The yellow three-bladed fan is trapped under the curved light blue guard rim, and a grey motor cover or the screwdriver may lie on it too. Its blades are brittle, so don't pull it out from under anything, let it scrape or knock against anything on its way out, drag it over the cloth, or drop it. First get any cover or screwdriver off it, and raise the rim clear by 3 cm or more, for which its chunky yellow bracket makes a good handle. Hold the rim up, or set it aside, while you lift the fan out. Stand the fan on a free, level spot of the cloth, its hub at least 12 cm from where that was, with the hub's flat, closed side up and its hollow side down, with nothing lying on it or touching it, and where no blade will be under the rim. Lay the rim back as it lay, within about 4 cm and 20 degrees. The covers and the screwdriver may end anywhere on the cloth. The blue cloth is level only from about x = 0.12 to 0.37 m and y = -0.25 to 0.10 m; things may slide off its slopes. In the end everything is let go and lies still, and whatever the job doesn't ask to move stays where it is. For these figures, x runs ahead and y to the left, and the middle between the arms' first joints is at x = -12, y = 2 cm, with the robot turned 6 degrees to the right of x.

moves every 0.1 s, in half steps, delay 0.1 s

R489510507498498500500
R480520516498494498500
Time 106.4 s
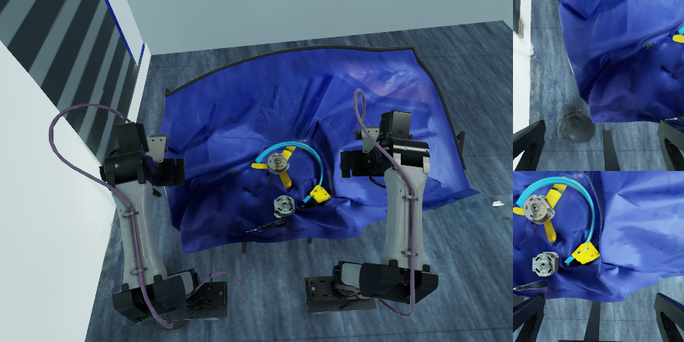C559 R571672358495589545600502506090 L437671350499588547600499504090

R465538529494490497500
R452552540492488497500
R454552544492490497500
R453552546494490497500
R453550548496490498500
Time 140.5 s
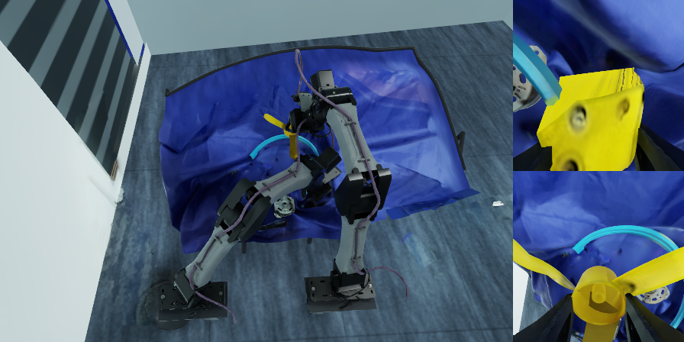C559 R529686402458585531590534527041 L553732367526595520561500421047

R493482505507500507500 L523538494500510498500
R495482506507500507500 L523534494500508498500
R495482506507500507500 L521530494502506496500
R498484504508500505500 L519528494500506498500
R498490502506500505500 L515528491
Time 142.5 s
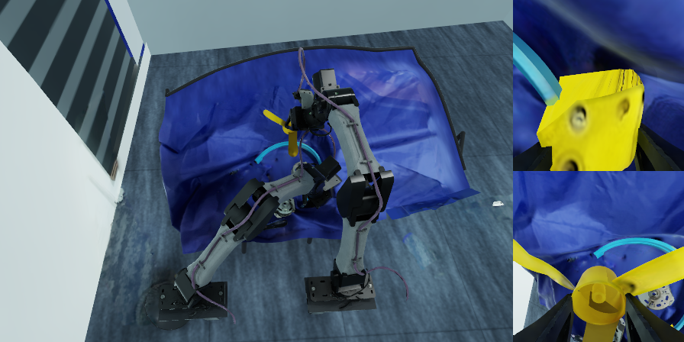C559 R528683403455582535589537528041 L556744366527595518557500418047

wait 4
L500502500500500500531
L500502500500500500531
L500500500500500500518
L500494500
L500492500
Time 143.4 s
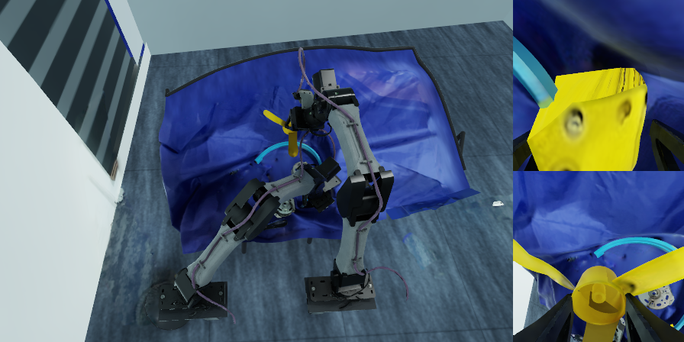C559 R528683402455582534589537528041 L556745366526595518557500418077

L500492500
L500476500
L500460500
L494432497500498498500
L488402497
L490396499503496494500
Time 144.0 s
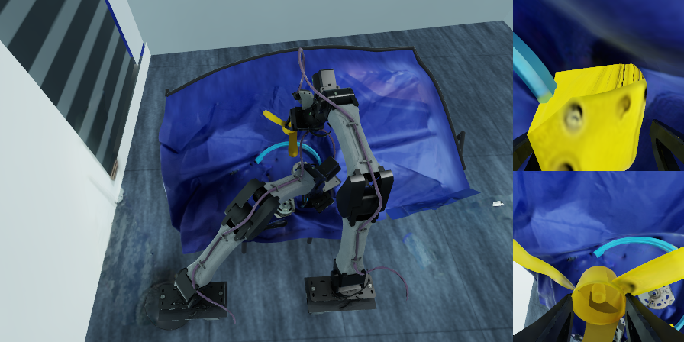C559 R528684402455583534589537528041 L555744365525596516557499418077

L471390493501492490500
L451394487497486486500
L444414481495484487500
L429434481493480487500
L425450483491478487500
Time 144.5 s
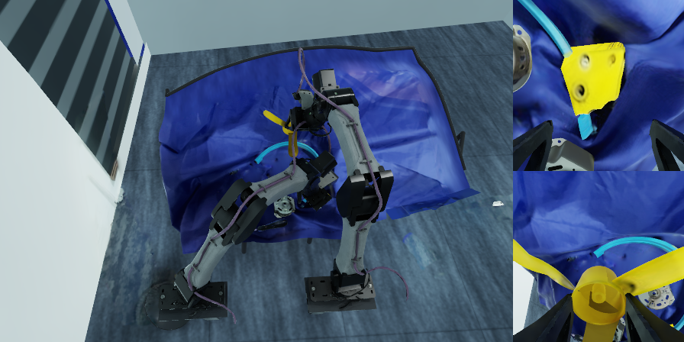C559 R528684403455583534589537528041 L549731361528595515559496419077

L416458476489476485500
L445458489495482485500
R498500498500502502500 L449452489496482482500
R498500496502502504500 L449450489496480480500
R496500496501504506500 L428454477494478481500
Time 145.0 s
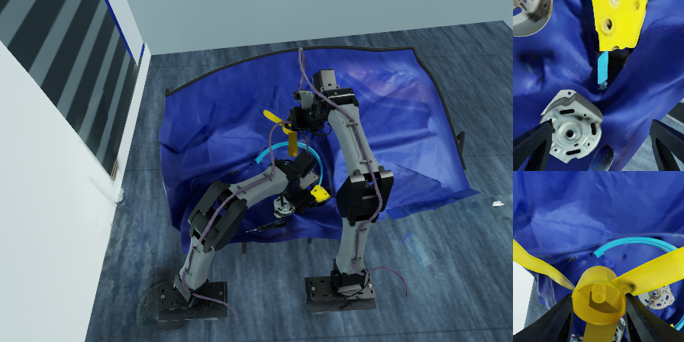C559 R528684403455583534589537528041 L534728355531594511567486427077

R496500496501504506500 L445458487495482485500
R493488491507506513500 L449456487496482484500
R487480487512506521500 L445460483494480481500
R486476481516508526500 L424464471490478483500
R487464491518506524500 L441464482493480485500
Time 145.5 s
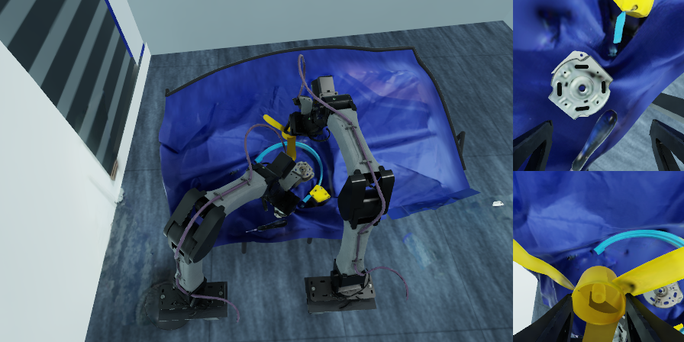C559 R527689400453582533588541523041 L522724350535593510573479436077

R484460495520508526500 L445462483494482483496
R482464496519508532500 L440468476492482483500
R481474486517510536500 L425470465487480485500
R485470493517508530500 L442470476491482487500
R482462494519506530500 L444470473489482487500
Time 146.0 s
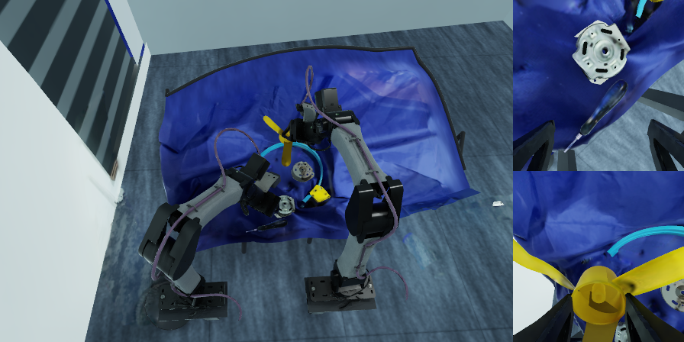C559 R525690396444573539583552520041 L508720347541591510579470447074

R480460494521506534500 L437474466485482485500
R479466486519506538500 L422476456481478484500
R485466491517504530500 L439476466485484489500
R483460492519502532500 L443476463485486487500
R481460490521500534500 L440476458483486484500
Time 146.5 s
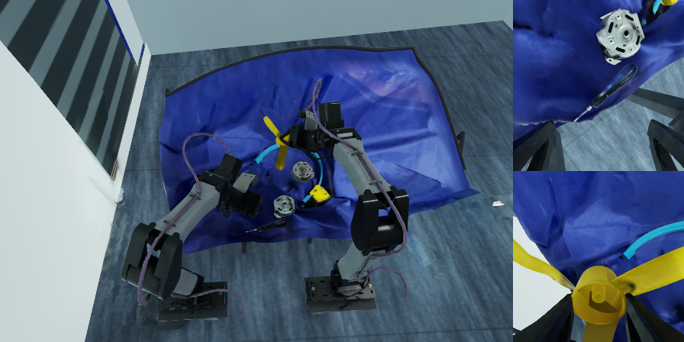C559 R522690394435562544574565518041 L496716343547588510583461460074

R480466480519500538500 L422476452482482482500
R476466476518498544500 L419464464478478480495
R472460475520496548500 L426456475476478478495
R476456480520494542500 L448462481478484480500
R476452480520492542500 L463448505480486478500
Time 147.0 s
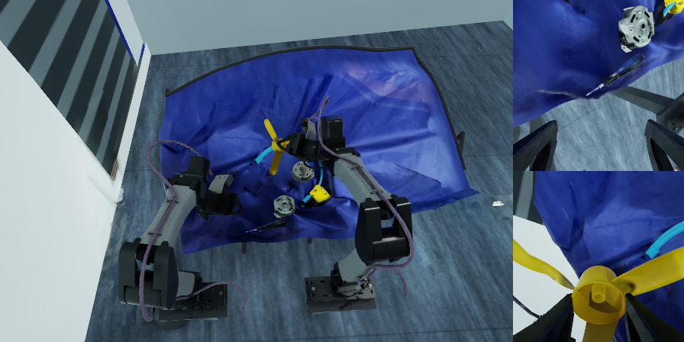C559 R519692389425546547559579517041 L479712341553584510584449480070

R476450478520490542500 L472442523478484476500
R478456474518488540500 L475442530478484478500
R477458468518484542500 L475438536476480476500
R474456461518480542500 L481436534474478473500
R477460466519482536500 L490444525476480476500
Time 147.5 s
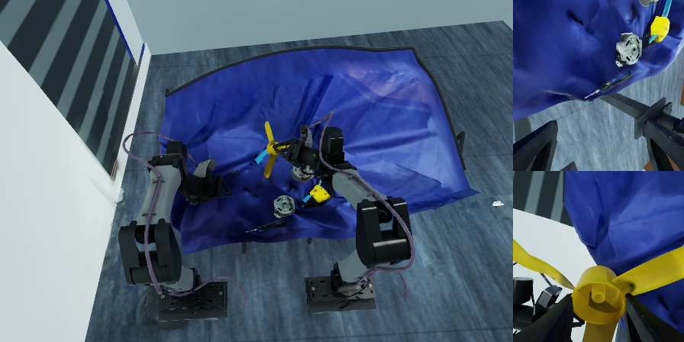C559 R515691385414527544539590521041 L472704350561579509579439495070

R474464459517476536500 L510448527472476473500
R470472453515470538500 L527448531467472471500
R469482449511466535500 L546448541461466466495
R471482447509466531500 L560450544461464464495
R478472456512474523500 L569454539459464464495
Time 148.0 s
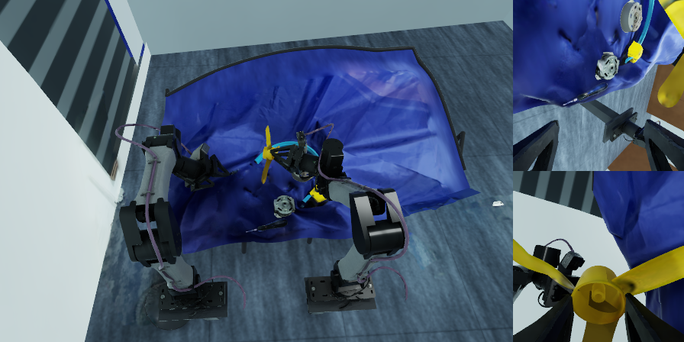C559 R511690379406507533515596525041 L473696360570571509569430516066

R483468462515482515500 L568454541459462462500
R491474471513488509500 L558456546461462462500
R494484477511492507500 L552458543463464464500
R494494481508496505500 L537464532471472471500
R496500484506498503500 L532466527473474471500
